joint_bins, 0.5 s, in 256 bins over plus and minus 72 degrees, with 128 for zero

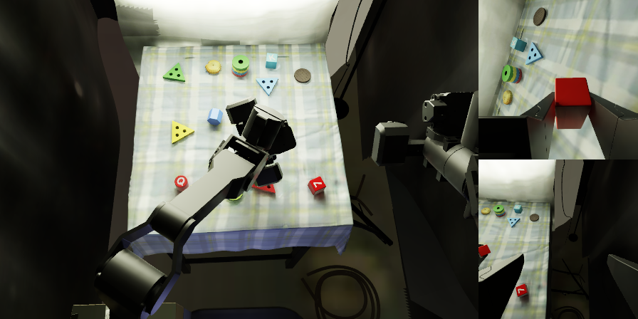R joints 0 70 75 -44 1 -1, 356 -252 294, 77 -2 -64, 0 -100 2, 86. L joints -33 116 76 -4 -12 47, 465 -10 79, 70 -21 -68, -70 -34 -62, 25. Camera 52 53 846, 41 -2 -91, -2 -100 1

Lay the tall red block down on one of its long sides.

128 128 128 128 128 128 255 129 140 152 100 122 183 0
